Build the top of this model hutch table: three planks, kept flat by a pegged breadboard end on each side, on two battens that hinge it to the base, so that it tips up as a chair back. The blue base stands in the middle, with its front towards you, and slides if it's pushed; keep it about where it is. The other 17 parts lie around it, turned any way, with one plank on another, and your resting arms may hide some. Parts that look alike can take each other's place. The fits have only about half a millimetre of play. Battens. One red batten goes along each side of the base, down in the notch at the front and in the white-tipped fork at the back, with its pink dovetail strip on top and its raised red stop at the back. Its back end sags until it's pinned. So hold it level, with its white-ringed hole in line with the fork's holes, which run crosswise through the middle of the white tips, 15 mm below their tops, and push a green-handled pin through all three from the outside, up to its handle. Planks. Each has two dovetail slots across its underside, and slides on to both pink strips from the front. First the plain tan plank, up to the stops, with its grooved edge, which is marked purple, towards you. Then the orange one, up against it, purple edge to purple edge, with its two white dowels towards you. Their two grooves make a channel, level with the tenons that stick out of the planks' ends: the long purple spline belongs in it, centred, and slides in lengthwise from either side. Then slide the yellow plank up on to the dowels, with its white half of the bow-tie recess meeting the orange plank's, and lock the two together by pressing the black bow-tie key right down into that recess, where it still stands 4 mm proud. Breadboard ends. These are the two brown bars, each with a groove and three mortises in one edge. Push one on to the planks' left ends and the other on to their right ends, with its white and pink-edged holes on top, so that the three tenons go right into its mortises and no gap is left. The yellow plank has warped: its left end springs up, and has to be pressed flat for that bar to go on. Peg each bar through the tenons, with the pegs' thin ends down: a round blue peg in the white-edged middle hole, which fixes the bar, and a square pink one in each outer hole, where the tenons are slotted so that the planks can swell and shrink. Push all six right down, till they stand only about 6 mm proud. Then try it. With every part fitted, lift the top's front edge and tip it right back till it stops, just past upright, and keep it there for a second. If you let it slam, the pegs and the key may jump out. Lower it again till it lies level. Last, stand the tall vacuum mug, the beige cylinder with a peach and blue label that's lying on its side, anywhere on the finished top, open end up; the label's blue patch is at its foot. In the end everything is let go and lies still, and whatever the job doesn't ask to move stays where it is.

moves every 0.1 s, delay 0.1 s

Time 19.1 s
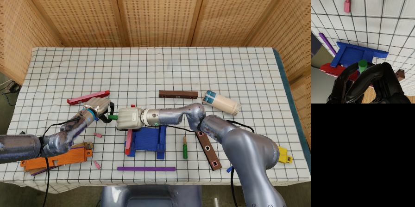C568 R473684298495591458400499510015e550595265 L452686312555579473509526596017e415575261

L490500501
L489500502
L492500501
L495500501
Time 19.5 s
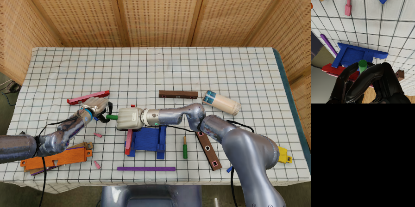C568 R473684298495591458400499510015e550595265 L450686312555579473510526596017e413575260

R500502499 L496500501
R500503499 L496500501
R500503499 L496500501
R500502499 L497500501
